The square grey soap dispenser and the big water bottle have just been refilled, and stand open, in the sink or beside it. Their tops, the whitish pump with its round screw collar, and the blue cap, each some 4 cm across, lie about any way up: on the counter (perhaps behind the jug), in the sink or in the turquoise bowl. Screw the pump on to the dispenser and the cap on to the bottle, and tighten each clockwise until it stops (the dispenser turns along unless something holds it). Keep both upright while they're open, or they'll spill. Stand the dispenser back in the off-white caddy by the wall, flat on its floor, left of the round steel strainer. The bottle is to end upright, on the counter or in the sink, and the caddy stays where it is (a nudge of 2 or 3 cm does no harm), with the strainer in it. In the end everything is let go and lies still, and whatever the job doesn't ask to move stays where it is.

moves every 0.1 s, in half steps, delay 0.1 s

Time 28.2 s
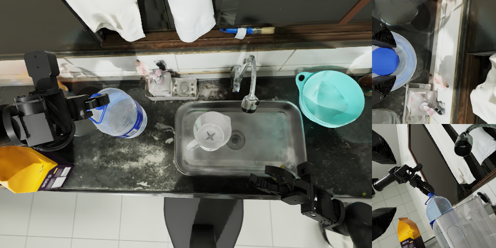C577 R540658244413477544461586467071e612636156 L420638299499588548600500503046e374573204

L499516488494538501490
L499516488494538501490
L499518488494538503490
L499516488494538503490
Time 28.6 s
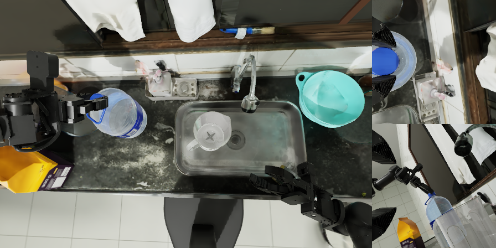C577 R540658244413477544461586467071e612636156 L420638299512588546597500475046e375573205

L499516488494538503490
L499518488496538502490
L499520488496538502490e496516502
L500522484494538503490
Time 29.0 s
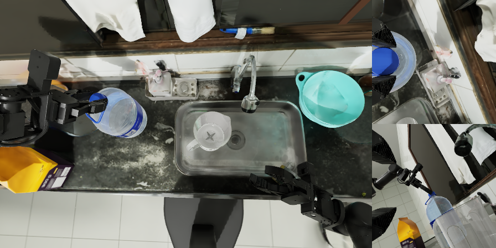C577 R540658244413477544461586467071e612636156 L420638299524588542586501448046e375573205

L500522484494538503490
L500524482494538503490
L498526482494538503490
L496526484494538503490
